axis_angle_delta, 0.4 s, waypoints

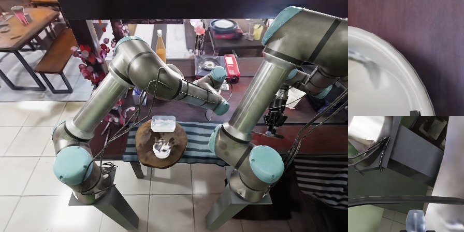R 253 -513 131, -81 26 -53, 59 25 -77, 19. L 561 -239 52, 35 0 -94, -94 0 -35, 3. Camera -265 -13 901, 63 0 -78, -1 -100 0

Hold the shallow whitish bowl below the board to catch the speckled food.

right position: 1.5 -1.4 -3.8; rotation: -0.28 -0.96 0.05 29.2; gripper: 0.0
left gripper: 0.0
